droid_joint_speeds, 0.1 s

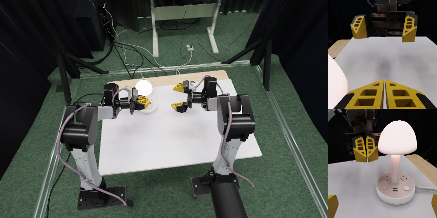R joints -5 112 55 24 -81 -31, 403 -122 145, 23 97 -8, 97 -23 -3, 94. L joints -10 121 63 32 80 23, 396 14 134, -1 -100 -8, -100 1 2, 0. Camera -92 -31 850, 52 -4 -85, -11 -99 -3

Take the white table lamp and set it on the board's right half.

[0.00, 0.00, 0.00, 0.00, 0.00, 0.00, 0.00, 0.13, -0.08, -0.13, -0.29, 0.08, 0.30, 0.86]
